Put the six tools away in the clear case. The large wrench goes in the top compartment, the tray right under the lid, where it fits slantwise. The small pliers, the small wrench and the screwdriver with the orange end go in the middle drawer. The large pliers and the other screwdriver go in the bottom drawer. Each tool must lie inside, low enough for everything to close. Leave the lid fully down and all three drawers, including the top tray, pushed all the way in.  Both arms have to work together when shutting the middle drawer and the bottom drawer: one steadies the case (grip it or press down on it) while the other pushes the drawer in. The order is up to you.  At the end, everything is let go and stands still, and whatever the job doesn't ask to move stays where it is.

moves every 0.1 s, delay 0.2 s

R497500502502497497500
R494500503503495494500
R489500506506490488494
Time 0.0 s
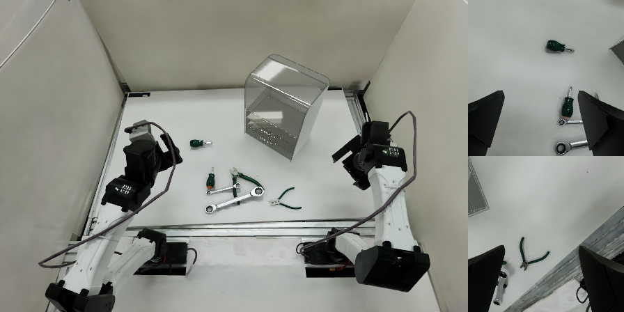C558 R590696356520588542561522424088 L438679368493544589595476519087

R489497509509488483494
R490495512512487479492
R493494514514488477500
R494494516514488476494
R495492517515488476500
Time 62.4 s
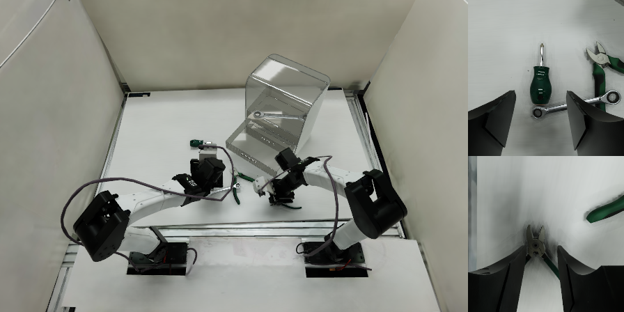C558 R533739348450586490478498598037 L471723369502564576600501496060

R502511494 L499507500
R502510494 L499505500
R503509494 L499504499
R503509494 L498504499
R503509494 L498504499
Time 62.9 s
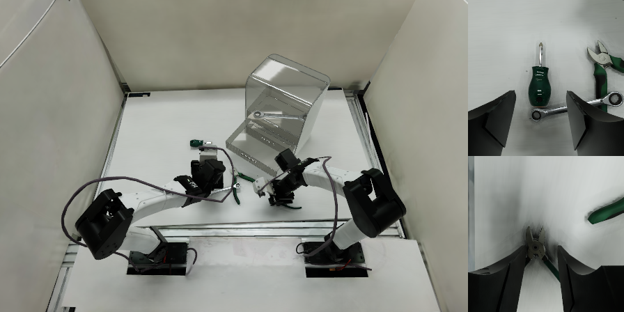C558 R533740348450586490478498598037 L472725369503564577600500496060

R503509494 L498503499
R503509494
R503509494
R503509494
R503509494
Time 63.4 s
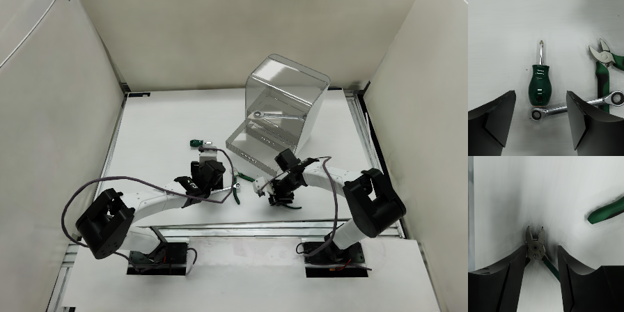C558 R533740348450586491479498598037 L471726369502564577600500496060

R503509494
R503509494
R503509494
R503506493 L500507502
R503502494 L499514503500501500500
R503502494499500498463 L499521504500502500500
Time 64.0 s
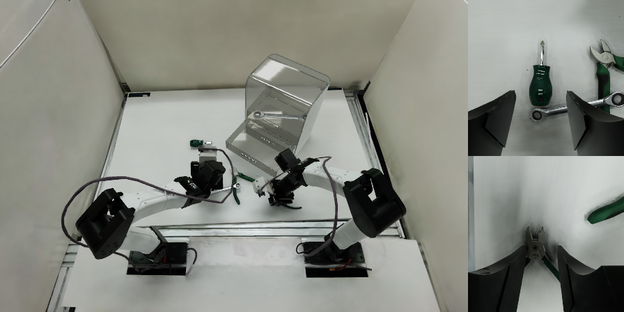C558 R533740348450586491479498598037 L471727369502564577600500497060

R503502494499500498463 L498523505
R503492494499500498476 L501518506500503499500
R504481494499500498484 L503513507501503498500
R503467494500500498484 L505508506501503498500
R501452497501500499484 L505506504501503498500
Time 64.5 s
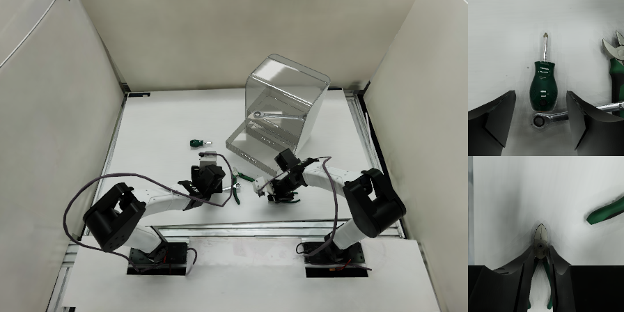C558 R533740347450586490479500598017 L470735369501564576600502497060

R500448500 L504505503500503499500
R502448497 L503505502499503499500
R505451493 L502505501499503500500
R506455491498501497490 L501505501499503500500
R506458492 L501506500498503500500
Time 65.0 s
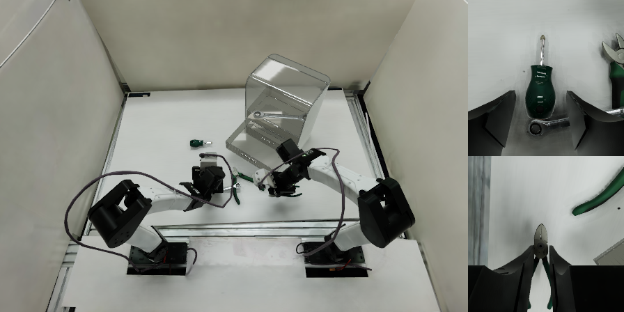C558 R532724349449586491479497598017 L471736370502563578600500497060

R506462492 L501506500498503500500
R506474492 L501506501498503500500
R506483492 L501506500498503500500
R505490494 L501507500498503500500
R504492496 L501506500499503500500
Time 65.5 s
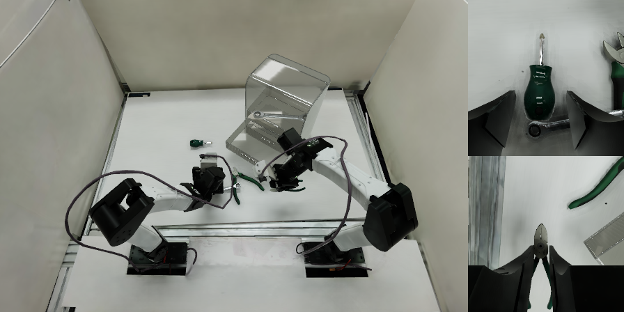C558 R533713347451586489479500598017 L471738370502563578600500497060

R502491498 L501506500499503500500
R502491499 L501504501499503500500
R501491500 L502503501499503500460
R501494501 L501502501498503500460
R500498501 L501502500498503501460
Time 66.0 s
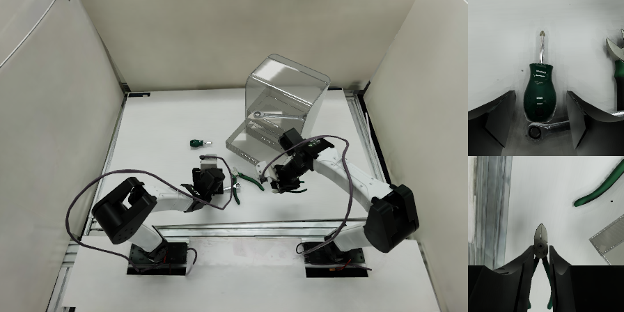C558 R533711346451586490479500598017 L471739370503563578600500497050

L501502500498503501466
L501502500498503501466
L501502500498503501466
L500494500
L500486499
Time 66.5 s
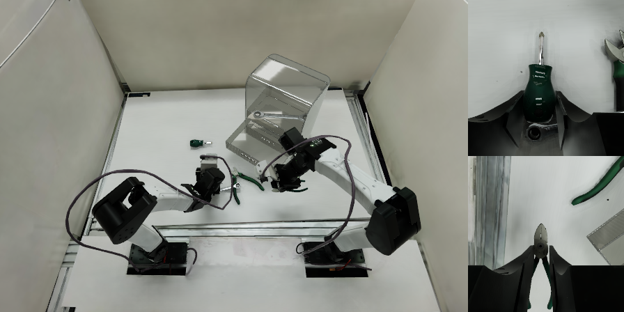C558 R533710347451587491480499598017 L471739371504563578600500495034

L500474498
L501464499
L502464501
L501466502
L498473499
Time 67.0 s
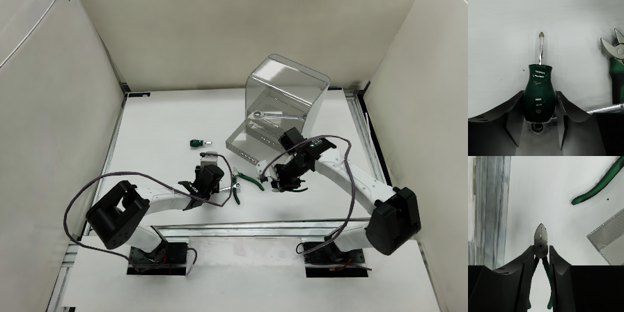C558 R533710347451587491480499598017 L472732370505564577600500493034

L497475498
L499473500
L500474501
L499479501
L499480501
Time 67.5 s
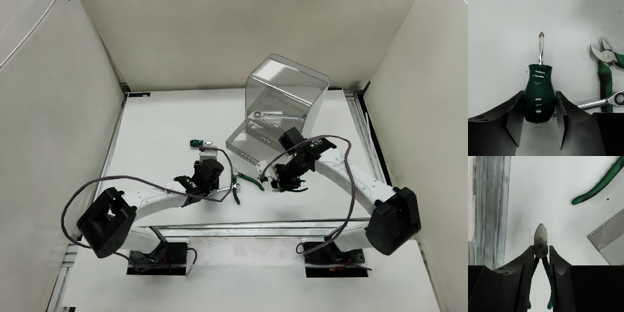C558 R533710347451587491480499598017 L471726370504565576600501493034

L500480502
L501477503502499498490
L502476504503499497490
L501478503503499498490
L500482502503499498490
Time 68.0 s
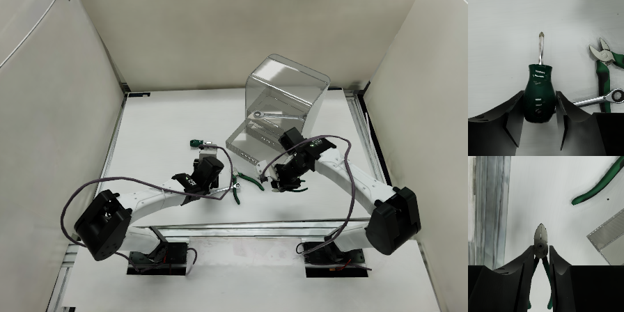C558 R533711347451587491480499598017 L471723370504566575600502493034

L501484502503499498490
L501485503503499498490
L501485503503499498490
L502485503503499498490
L502485503503499498490
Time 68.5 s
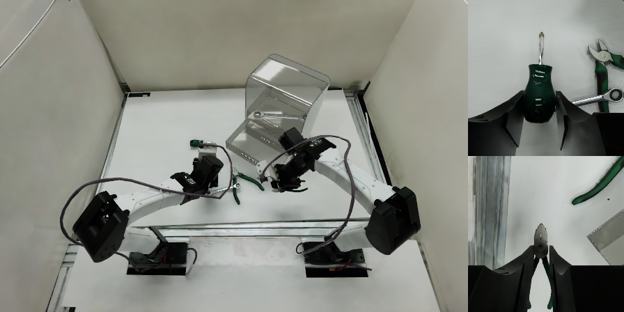C558 R533711347451587491480499598017 L471723369504567575600502493034

L502486504504499498490
L501491503503499498490
L499497501
hold
hold
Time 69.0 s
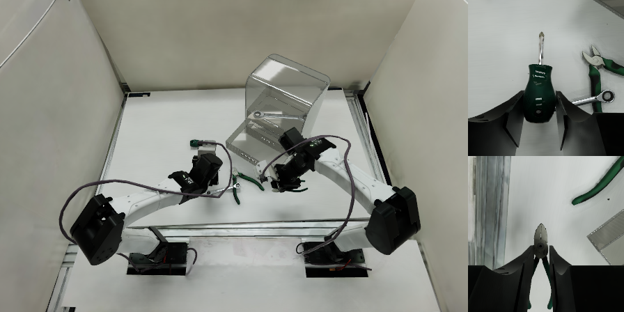C558 R533711347451587491480499598017 L471719370506564576600500493034

hold
R499497507501503500490 L488500495500496501490
R497494514503507500490 L478499489500493500490
R495490524505512499490 L466499481500489500490
R492486533508516499490 L456502476499487501490
R490482540511517500490 L452508473497486502490
R488483546512519500490 L450510472496485503490
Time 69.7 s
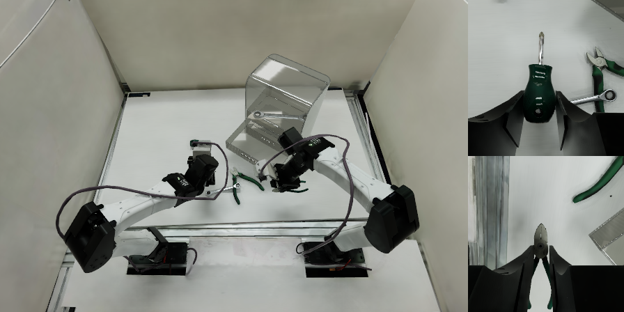C558 R533711349453588493486501599017 L465715367502561579600497499034

R488484548512520500490 L450512471495485503490
R488485547512519500490 L453512472495486503490
R487485552514521500490 L459512475495487503490
R486484556515523500490 L464513477494489504490
R487484550514520501490 L474515482494492504490
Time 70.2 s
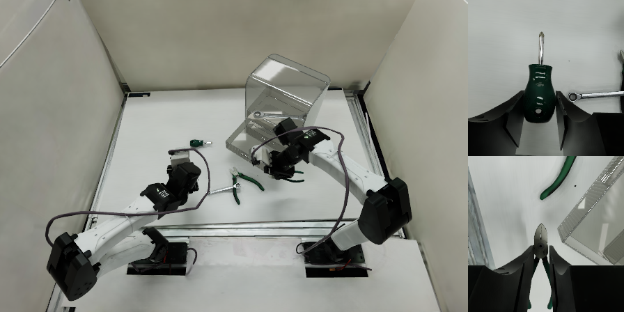C558 R531709361456590509506493600017 L450713360491561579599496515034

R487485553515520501490 L481516487494494504490
R488485555515521501490 L488516491495496504490
R488484551514519502490 L492514493495498503490
R486484555515520502490 L493513494496498503490
R487483557516522502490 L494513495496498502490
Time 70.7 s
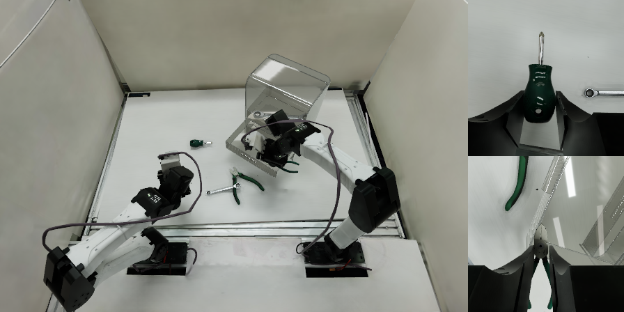C558 R527709377464589527528483595017 L444713357486562577598498520034

R487482552515519502490 L494512495496498502490
R488486555516520502490 L495511496497498502490
R489490556516521501490 L497507497
R490491553515519501490 L499504499
R493502548514516502490
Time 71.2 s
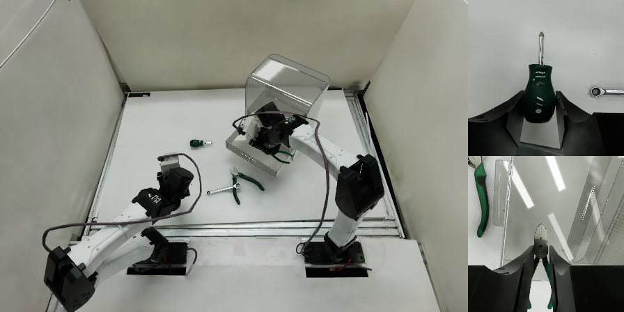C558 R524709389472588539543476587017 L443716355483564575598500522034

R497511541513513502490
R498506533512510503490
R500513527511507503490
R502519522509505502490
R504518521508505502490
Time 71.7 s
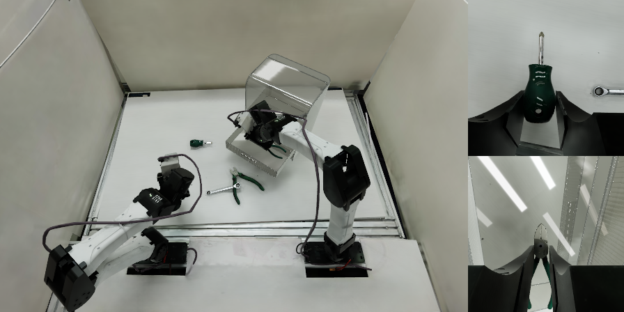C558 R522717399477585547552470580017 L443717355483564575597500522034

R504514522508505502490
R504504521508504502490
R504497519508504502490
R503493517508504502518
R503493516507504501518
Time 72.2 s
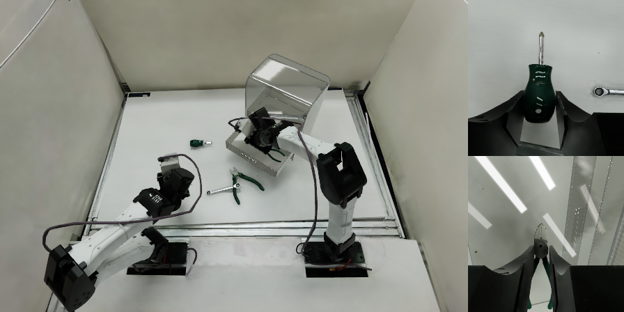C558 R522723400477585548553470579017 L443717355482564575597501523034

R504494515507504501517
R504495514506504501500
R504496512505503501500
R504497508504502500500
R502499503
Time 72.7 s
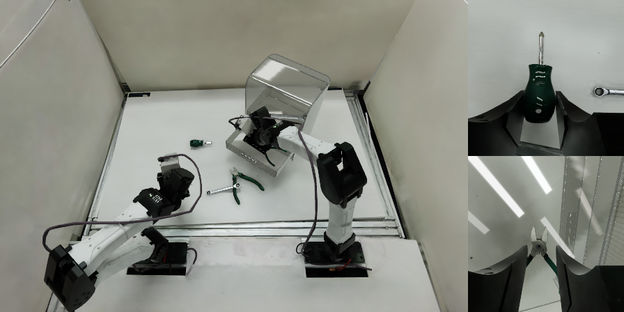C558 R523722403477582552555467577033 L443717355482564575597501523034

R500491498
R498483495
R495468492
R493454489
R492448489
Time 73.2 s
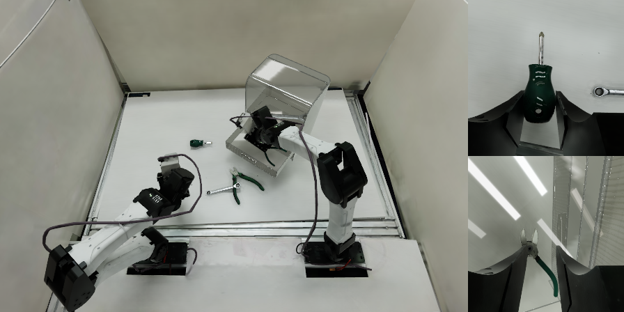C558 R524721404479582554556465575033 L443717355482564575597501523034

R484449480498494502500
R477455468495489502500
R477463467495488502500
R472471462493483503500
R470478458492479503500
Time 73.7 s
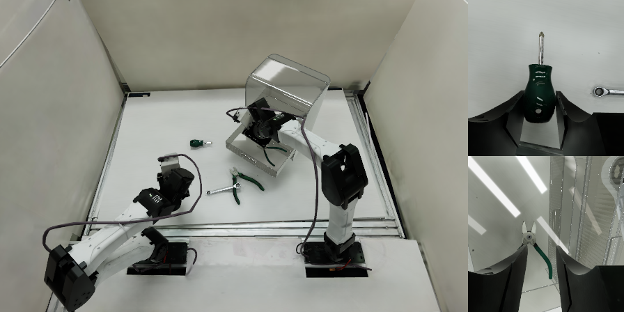C558 R520710401478583552553466578033 L443717355482564575597501523034

R475480466493481503500
R470479464493478504500
R467477462493476505500
R472478468495479505500
R469482463493477504500
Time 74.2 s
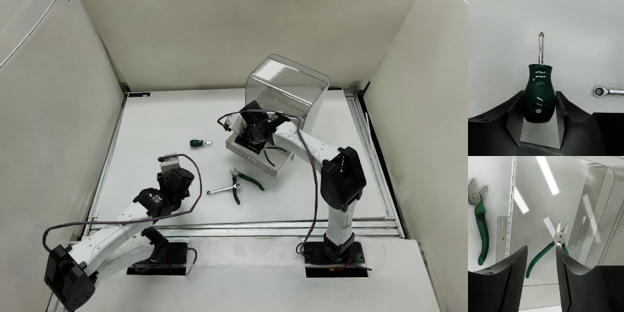C558 R512710392469587539539474588033 L443717355482564575597501523034

R468486460492475504500
R473486466493479504500
R470494463492478504500
R469502461491477503500
R473502465492479502500
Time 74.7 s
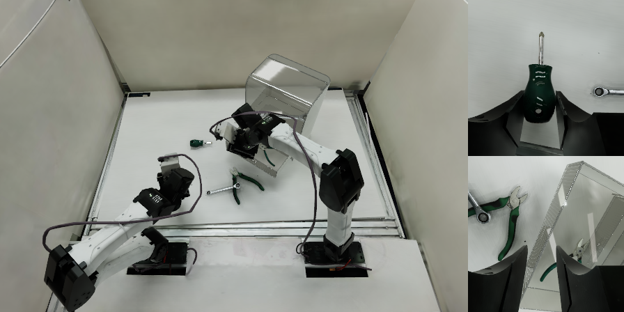C558 R502708381458587525519482596033 L443716355482564575597500523034

R471510464491478502500
R470515464490477503500
R472515466491479503500
R473519467491480503500
R476519469492482503500
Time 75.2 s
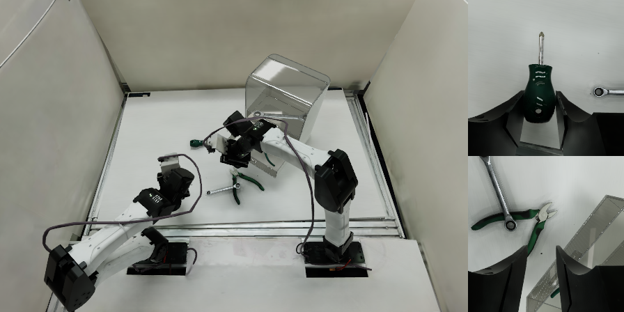C558 R493714372454588509500490599033 L443716355483564575597500523034

R479520472493483503500
R482520475493485503500
R485518477494487503500
R487511480495489503500
R489509482495490502500
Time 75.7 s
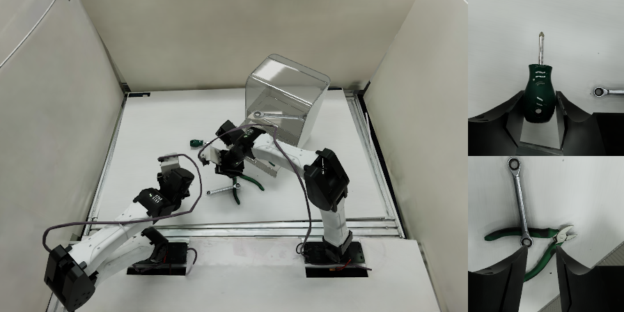C558 R489721367453588500489494599033 L443716355483564575597500523034

R489507483495491502500
R489509483495491502500
R489509482495491502500
R490508482495491502500
R491509481495491502500
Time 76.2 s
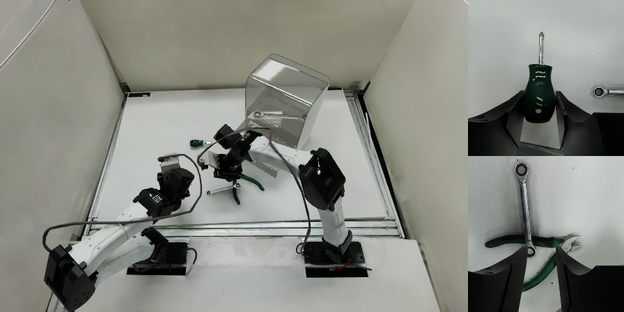C558 R486724366452588497484495599033 L443716355483564575597500523034

R493507482495492502500
R494505483495493501500
R494503484495494501500
R494502485495494501500
R494501485495494502500
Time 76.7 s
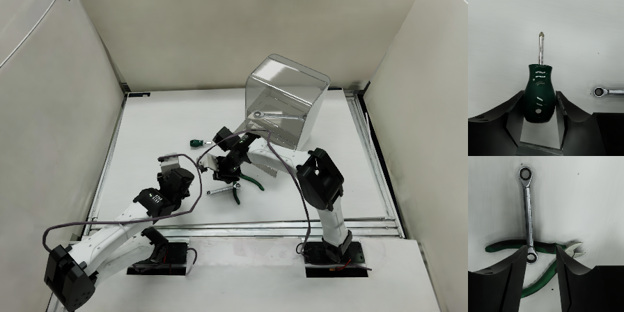C558 R486726365452588496482495598033 L443716355483564575597500523034

R494500486496494502500
R495500487496495501500
R497500490497496500500
R500500494498498500500
R502499498
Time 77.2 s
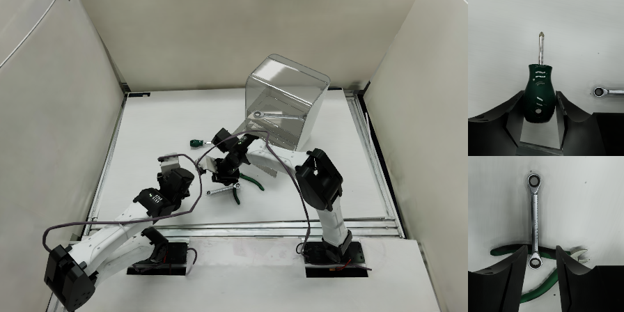C558 R484726361451587490478498597033 L443716355483564575597500523034

R502498500
R502498501
R502498501
R501498501
R500498501
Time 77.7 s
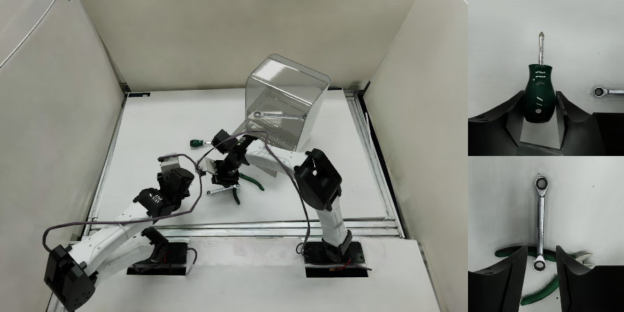C558 R484727361451587489477500597033 L443716355483564575597500523034

R500498501
R500498501
R500498501
R500498501
R499506500
R497515499500502500500
R496523498500503500500
R496530498500504500500
R495531499500504500500
R495531502501504500500
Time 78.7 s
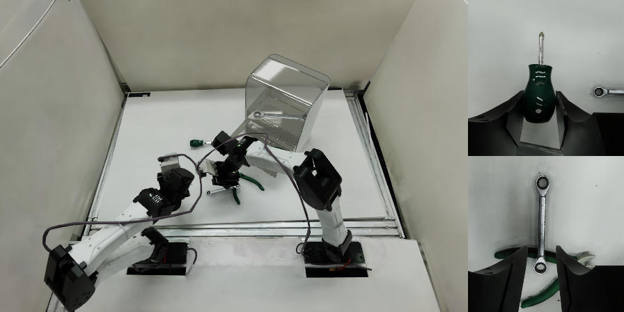C558 R484730360451587489477500597033 L443716355483564575597500523034

R496528504501503500500
R497525504501503499500
R498522504
R498520503
R500520502
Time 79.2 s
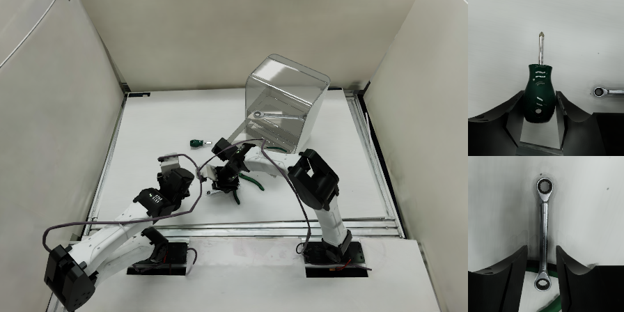C558 R483736360450586489478499598033 L443716355483564575597500523034

R500520501
R500518501
R500517501
R501515501500503499466
R501514501500503499466
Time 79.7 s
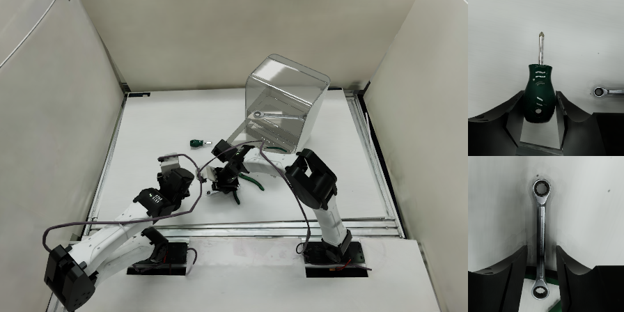C558 R483739360450586490478499598033 L443716355483564575597500523034

R502513500500502498478
R502512500500502498492
R502512500500502498492
R502512500500502498492
R502503500
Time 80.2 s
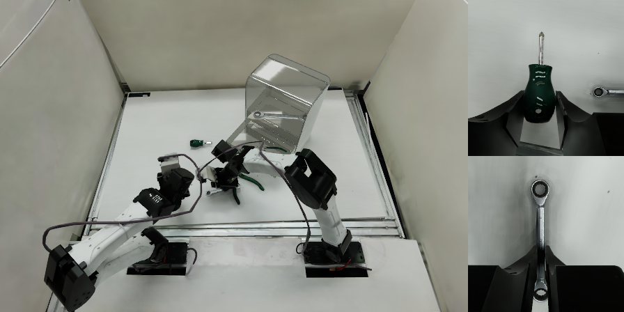C558 R482739360450586490479499598009 L443716355483564575597500523034

R503495499
R503483499
R503471499
R503455499
R501441500
R499438501
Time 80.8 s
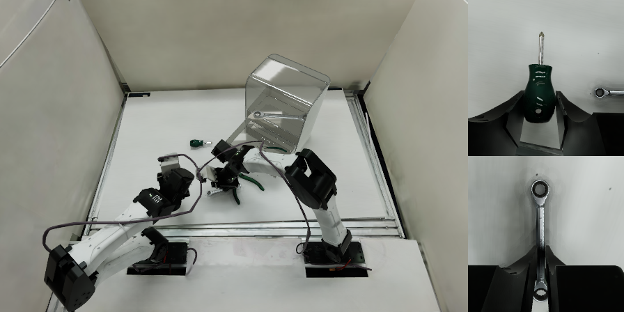C558 R484736360453587489480501598009 L443716355483564575597500523034

R500441500502500502492
R501455499
R502467498
R502476499
R501477500502500502492
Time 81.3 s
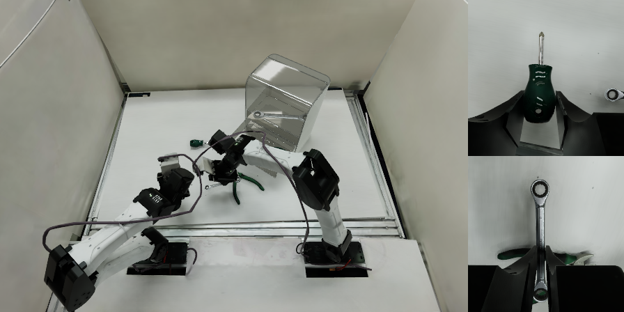C558 R483726360453588489480502598009 L443716355483564575597500523034

R498477501503500503492
R497476502503500504492
R497477502503500504492
R497481502503500504492
R498489501
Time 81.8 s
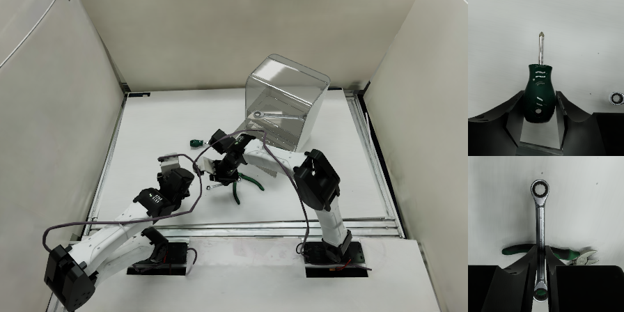C558 R484723360453588490480501598009 L443716355483564575597500523034

hold
R500505500
R500506500
R500506500
R500506500
